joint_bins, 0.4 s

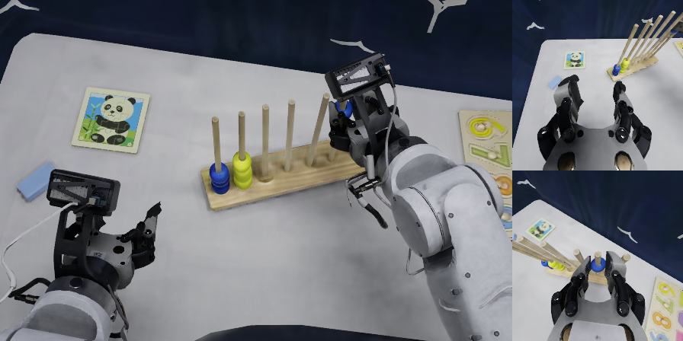R joints -53 -79 63 -81 -68 -6 41, 615 -52 176, 76 46 -46, 52 -85 2, 25. L joints 99 -70 -76 -131 79 18 -46, 428 206 202, 88 -7 -47, -8 -100 0, 58. Camera 151 18 988, 40 4 -92, 10 -99 0

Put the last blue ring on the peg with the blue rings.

143 125 131 108 133 137 162 30 128 128 128 128 128 128 128 123
